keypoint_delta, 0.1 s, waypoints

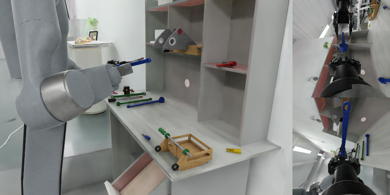R -139 165 1050, 0 5 100, 31 95 -5, 49. L -87 153 1138, 92 -31 -24, 31 95 -5, 16. Camera 410, 0 28 96, 100 0 0

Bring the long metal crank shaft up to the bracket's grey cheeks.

R499500502498494499502502500 L500500500495486500505515499
